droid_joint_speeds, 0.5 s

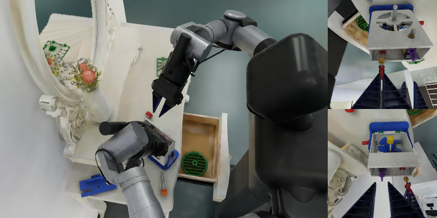R joints -41 -63 14 -129 -79 83 91, 368 -127 270, 28 40 -87, -85 53 -4, 26. L joints -94 48 -73 -84 124 73 -20, 343 -32 263, -26 -45 -86, 84 -54 3, 6. Camera 280 334 1124, 7 -49 -87, -99 -14 0

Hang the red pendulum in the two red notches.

[0.00, 0.00, 0.00, 0.00, 0.00, 0.00, 0.00, 0.75, 0.05, -0.06, -0.04, 0.02, -0.04, -0.07, -0.01, 1.00]
